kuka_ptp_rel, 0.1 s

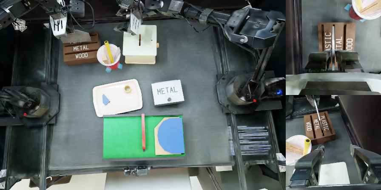R joints -39 23 0 63 25 -76, 309 68 162, 16 83 -54, 98 -18 1, 58. L joints 57 -5 18 -9 69 54, 274 257 162, 1 -20 -98, -100 -7 0, 4. Camera -168 -18 852, 21 -1 -98, -6 -100 -1

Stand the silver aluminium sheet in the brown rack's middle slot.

R: GRIP(59.8)
L: PTP_REL {A1 -0.09, A2 0.35, A3 0.94, A4 -0.03, A5 -1.30, A6 0.11}
L: GRIP(0.0)
